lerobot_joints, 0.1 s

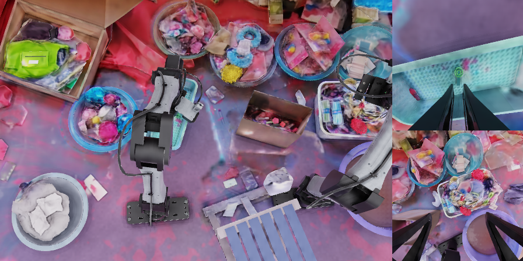R joints -39 78 98 -84 -7 -11, 233 -399 304, 42 -18 -89, -43 -90 -2, 98. L joints -12 110 76 -56 0 110, 337 169 36, -1 1 -100, -85 53 2, 19. Camera -104 140 1178, 30 -4 -95, -9 -100 1
{"right_j1.pos": -38.5, "right_j2.pos": 77.9, "right_j3.pos": 98.3, "right_j4.pos": -83.9, "right_j5.pos": -6.7, "right_j6.pos": -11.0, "right_grip.pos": 100, "left_j1.pos": -12.4, "left_j2.pos": 110.3, "left_j3.pos": 75.8, "left_j4.pos": -56.2, "left_j5.pos": -0.3, "left_j6.pos": 110.0, "left_grip.pos": 19}

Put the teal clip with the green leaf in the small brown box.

{"right_j1.pos": -38.5, "right_j2.pos": 77.9, "right_j3.pos": 98.3, "right_j4.pos": -83.9, "right_j5.pos": -6.7, "right_j6.pos": -11.0, "right_grip.pos": 100, "left_j1.pos": -11.9, "left_j2.pos": 110.3, "left_j3.pos": 75.0, "left_j4.pos": -55.9, "left_j5.pos": 0.0, "left_j6.pos": 110.6, "left_grip.pos": 20}
